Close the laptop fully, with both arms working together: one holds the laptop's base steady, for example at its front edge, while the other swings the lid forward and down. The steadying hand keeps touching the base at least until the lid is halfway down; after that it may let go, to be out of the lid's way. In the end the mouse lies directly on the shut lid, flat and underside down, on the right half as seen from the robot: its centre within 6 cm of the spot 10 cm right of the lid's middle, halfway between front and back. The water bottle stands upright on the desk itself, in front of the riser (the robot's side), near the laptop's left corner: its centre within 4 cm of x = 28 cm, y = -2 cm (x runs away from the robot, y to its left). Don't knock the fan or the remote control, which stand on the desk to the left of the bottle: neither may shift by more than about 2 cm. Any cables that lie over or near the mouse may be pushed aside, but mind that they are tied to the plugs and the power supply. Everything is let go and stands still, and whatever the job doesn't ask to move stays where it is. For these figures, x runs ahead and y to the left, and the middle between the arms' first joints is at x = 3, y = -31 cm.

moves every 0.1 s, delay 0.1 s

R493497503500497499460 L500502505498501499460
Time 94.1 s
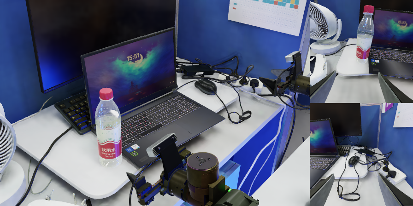C531 R593636521424502565565506576088 L493642413429513569569494572088

R485493507500494499460 L501504510497503498460
R475482510501490500460 L501501515497504498460
R469471511503487502460 L501498519497505499460
R471472510504487502460 L500494518498504500460
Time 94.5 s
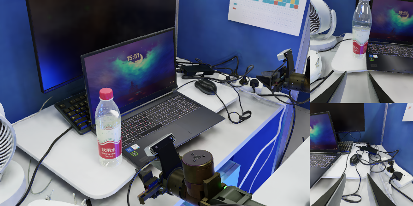C531 R585635525419510557558507581026 L495648418435524572573495568026

R470474511504487502475 L498491519498504501475
R468476512503486500495 L498493521497504500495
R467476513503486500500 L499494522497505499500
R479482507503490501500 L498491515499503501500
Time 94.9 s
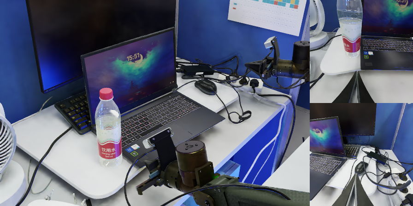C531 R573629530410511543544506590000 L495650425441532574577497563000

R479485507502490500500 L499492516499504501500
R473483510502488499500 L499495520497505500500
R468480512502487498500 L500496524496506499500
R480488506501491499500 L499493516499504500500
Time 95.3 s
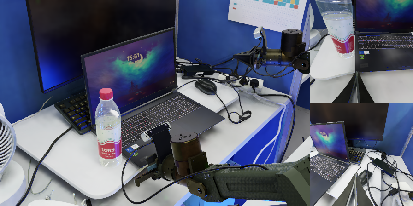C531 R564623534406511531532504595000 L496652431446540574581499559000

R480490507501491498500 L499493514500504500500
R474487510501488498500 L499496517499504500500
R469482513501486498500 L500497520498505500500
R480489506500490498500 L499494514499503500500
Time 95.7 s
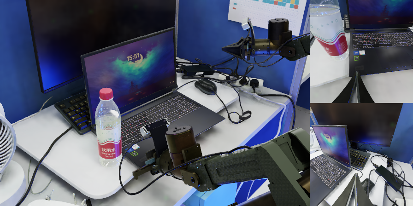C531 R553618539402514517518503598000 L496654437451545575584500554000

R480491505500490498500 L498494510
R474488508501488498500 L499498509500502501500
R469485511501486498500 L499500510
R481490505501491498500 L498495509502502501500
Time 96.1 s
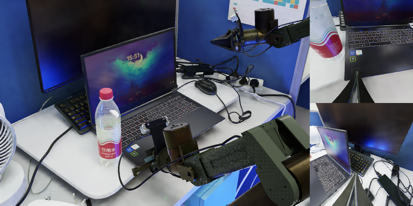C531 R545614544401516506506502600000 L497656438453547575585501553000

R479493502500490498500 L497494508
R471490504501487498500 L498497507
R466489505501485498500 L498499507502500501500
R480493500500490499500 L498497505
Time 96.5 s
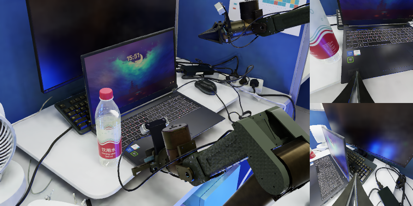C531 R534611547402518493493502600000 L496657440455547575586500552000

R480495498500491499500 L497497504
R475493500500490499500 L497499504
R474494499500489499500 L497500504
R480495498500491499500 L497498504
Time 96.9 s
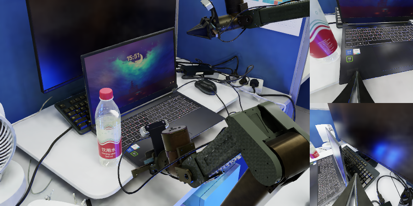C531 R525610548404520482482502598000 L496660440455548575586500551000

R487495497500493499500 L497496504
R489495497500494500500 L498497503
R490495497500494500500 L498499503
R491496497500495500500 L498500502
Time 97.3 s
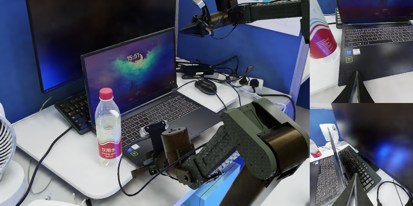C531 R520609549405521476476502597000 L496660441454545576586500551000

R493496496500495500500 L498501502
R493496497500495500500 L499502501
R493496497500495500500 L499504501
R493496496499496500500 L499505500
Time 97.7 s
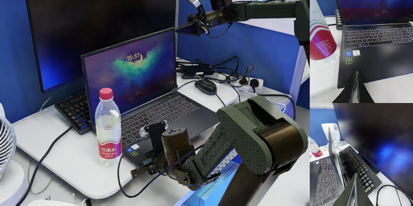C531 R517609550406522473472502596000 L496659442454544577586500551000

R496496496499497501500 L500505500
R499495496 L500505499
R500495496 L500505499
R500495497 L500505499
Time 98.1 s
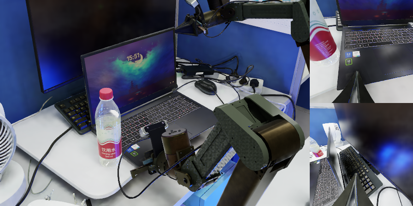C531 R516609549407522471471502596000 L495659442453543577586500552000

R500495497 L501505499
R500495497 L501505498497500499500
R500495497 L500505498497500499500
R500497498 L500505498497500499500
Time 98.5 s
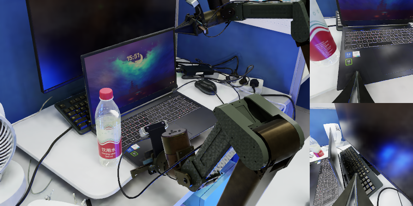C531 R516609549407521470470502595000 L495659442453543577586500552000

R500498499 L501505498
R500498499 L501505499
L501505499
L501505498
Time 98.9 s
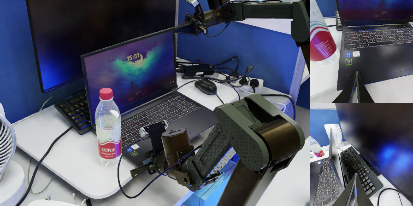C531 R516608549407521470470502595000 L495659442453543577586501551000

L501505498
L501505498
R491499493501499500500 L500505498
R482499487501498500500 L500505498
R474502482500498499500 L501505499
R472508482499499498500 L501505499
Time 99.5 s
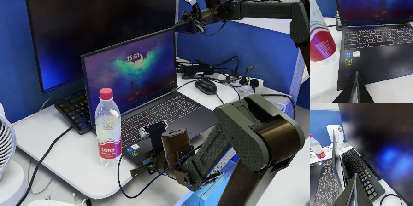C531 R509606542408520466466500594000 L495659442453543577586501551000

R487506478499499496500 L501505498
R502502474501499495500 L501505498
R516501473502499494500 L500505498
R522500465502496495500 L500505498
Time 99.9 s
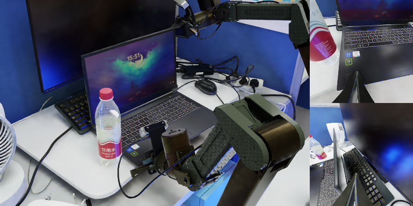C531 R509608537408525469468501595000 L495659442453543577586501551000

R516501467500494496500 L501505499
R516503466500495496500 L501505499
R521506461500496494500 L501505498
R519506463500496495500 L501504498
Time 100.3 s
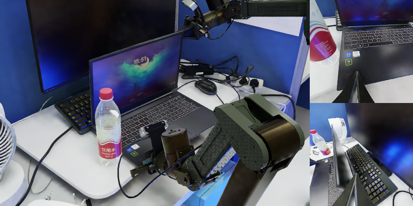C531 R518608527410532470468500595000 L495659442453543577586501551000

R518510464501496494500 L500505498
R521514464500497493500 L500505498
R521516465500497492500 L501504498
R521518466500499491500 L501505499
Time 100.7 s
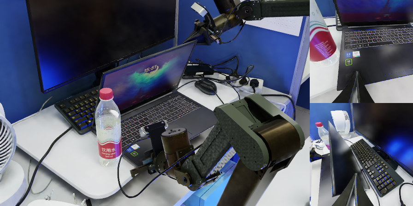C531 R526611516413539471468499595000 L495659442453543577586501551000

R522523468501501490500 L501505498
R520523472500501491500 L501504498
R519526476500503491500 L501505498
R520530478501506490500 L501505498
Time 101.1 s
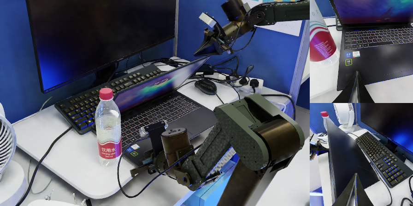C531 R533617507416547474470500595000 L495659442453544577586501551000

R516526482501506491500 L501505498
R514528485501507491500 L501504498
R514533486501509491500 L501504498
R512529488501507492500 L501505498
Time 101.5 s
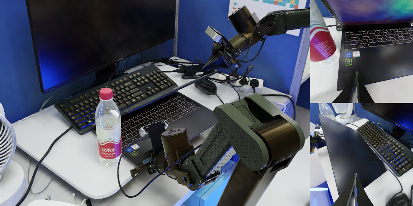C531 R539626500420556481477500597000 L495659442453544577586501551000

R510530491501508492500 L505495493
R510534492502510492500 L509485487
R508528494501508493500 L506485490
R505524498501508494500 L506482486503499501540
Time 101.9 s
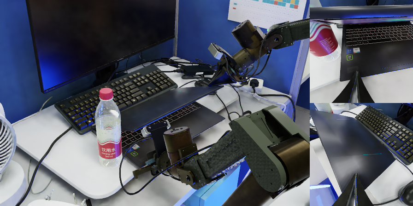C531 R543637495424564488485501599000 L498658438455548575586501551000

R504523499501508495500 L508476479505498502540
R505527497501508494500 L510473475505498502540
R504528499501509493500 L502473478506493504540
R502526501501508494500 L494472483508489505540
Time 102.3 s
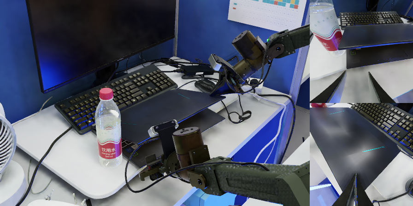C531 R544644493426567495494501600000 L501651429451544575584501554060

R502523503501507494500 L490473489509489506528
R502522503501507495500 L489474493509491505511
R502521503501506496500 L490475495509493505500
R502519503501505496500 L492477498508494505500
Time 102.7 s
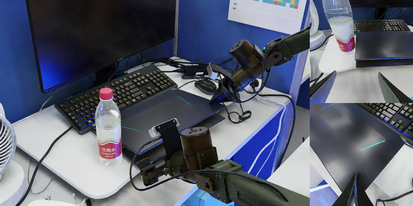C531 R544651493430571500501501600000 L498646425440538571577503564087

R502516503501504497500 L494480500507496504500
R502514503501503498500 L496483502507498503500
R502514502501502498500 L498483503506500503500
R502514502 L498484504506500503500
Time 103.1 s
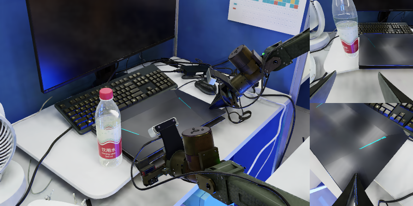C531 R544654493430572502503501600000 L498645424438536570576503565087

R502514502 L498485504506500502500
R502514503501502498500 L498485504506500502500
R502512503501502498500 L499487503505500502500
R502508502 L499492502503500502500
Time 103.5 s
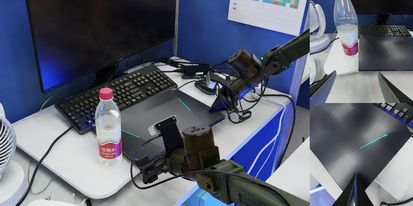C531 R544657493430571502504500600000 L497642425438533571576501566087

R503508502501502498500 L499495501
R504508502501502498500 L499498500
R504508502501501497500
R504508502501501497500
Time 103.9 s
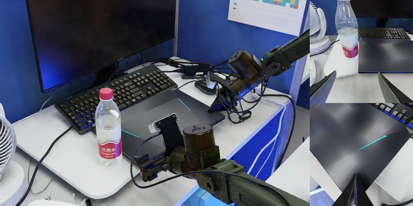C531 R543657493429571503504500600000 L497641425438531571576501566087

R504508502500501497500
R504508502500501497500
R504507501500501497500
R505507501500501497500
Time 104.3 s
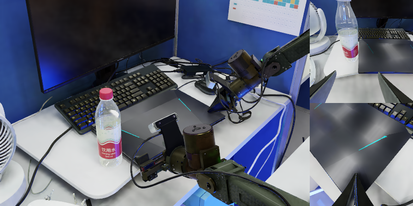C531 R543657493429570503504500600000 L497641425437531571575501566087

R505507501500501497500
R505497504500504495500 L499499500
R506487506500508494500 L498498501
R506476512499513493540 L496496501
R502465516499516495540 L496494501
R500472523499518495540 L495493502
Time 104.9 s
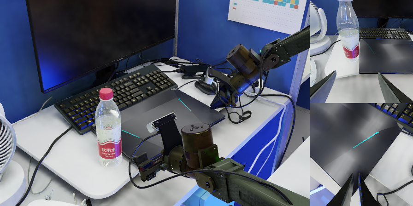C531 R545650497437577512518500598031 L496640425437532571575501566087

R502484528498519494540 L494492502500500500500
R502494531497519493529 L493491502
R501495533497519494514 L493491502500499500500
R500495533497519495500 L492491503
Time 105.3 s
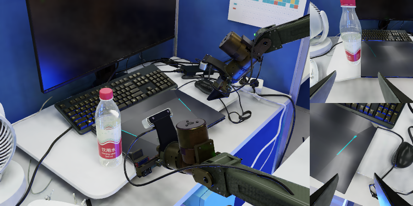C531 R546647508450583524541499591073 L493638425437532570574501567087

R500494532497519496500 L491490502
R500495532496519496500 L491489502
R501494532496519496500 L492489503501500500500
R501495532496519496500 L492490503
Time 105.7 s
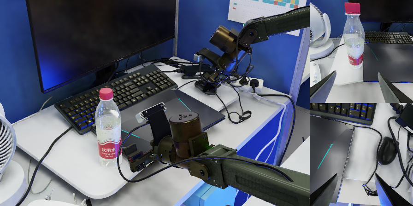C531 R546647521463588530561499579074 L489634426436532570574501568087

R501495532496519496500 L492490502
R501495530495517496500 L493491502
R501495526496515497500 L495493502500500501500
R501495520497512498500 L497495501
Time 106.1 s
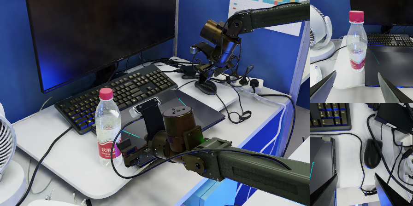C531 R546646533477592531578498562074 L486631427435532569573500568087

R501496516497510499500 L497495501
R500495514498509500500 L497496501
R500495512498507500500 L498497501
R499495510499506500500 L499496501
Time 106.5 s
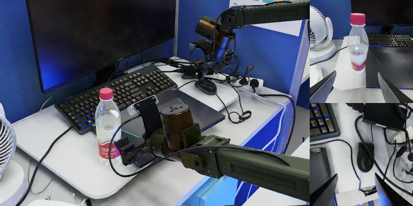C531 R547646537482594531584498555074 L485631427435532569573501569087

R499495509499505500500 L499496501
R499496509499505500500 L498496501
R500495509499505501500 L498497501
R500495508499505501500 L498497501
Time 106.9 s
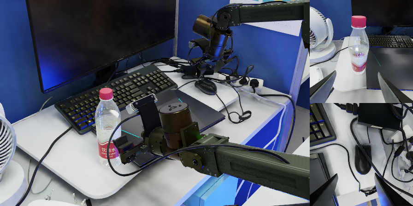C531 R547646540486594530587498550074 L485630427435532569573501569087

R499495505500503501500 L499498501
R499496502
R498496501
R498495501
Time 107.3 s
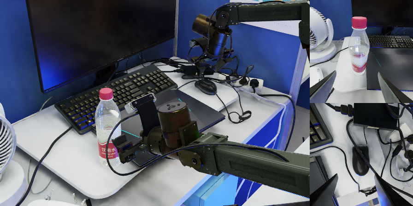C531 R547646541487595529588498547074 L484629427435532569573501568087

R498495501
R498495501
R498496501
R499497501
R499497501
